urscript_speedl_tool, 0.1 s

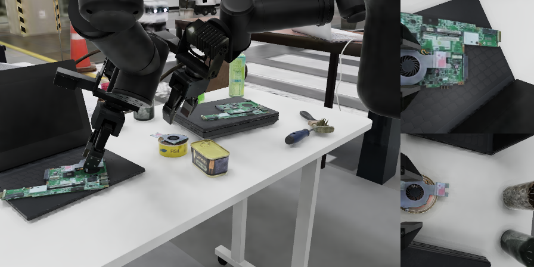R -55 320 913, -33 91 24, 61 1 79, 57. L -236 370 769, -43 89 -14, -28 2 96, 51. Camera 413, 0 37 93, 100 0 0

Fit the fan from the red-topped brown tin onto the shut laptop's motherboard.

speedl(in_tool([-0.010, -0.021, 0.020, -0.07, 0.06, 0.11]), a=5) # right
rq_move(115) # right
speedl(in_tool([0.000, 0.000, 0.000, -0.01, -0.01, -0.01]), a=5) # left
rq_move(168) # left
